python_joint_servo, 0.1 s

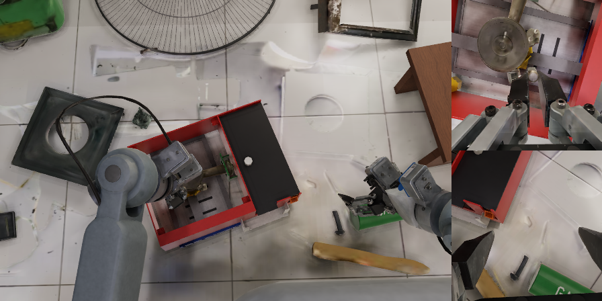R joints -20 12 -65 119 61 -17 12, 333 -207 213, 43 36 -83, 67 -75 2, 84. L joints 72 -79 -24 -110 68 43 87, 335 152 159, 15 -21 -96, -83 -56 -1, 10. Camera 105 62 1183, 30 -1 -96, -2 -100 0
right.servo_j([-0.358, 0.215, -1.130, 2.078, 1.068, -0.289, 0.213])
right.gripper.move(0.084)
left.servo_j([1.253, -1.385, -0.423, -1.913, 1.195, 0.755, 1.526])
left.gripper.move(0.010)

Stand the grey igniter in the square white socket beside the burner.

left.servo_j([1.255, -1.436, -0.480, -1.898, 1.234, 0.757, 1.527])
left.gripper.move(0.000)
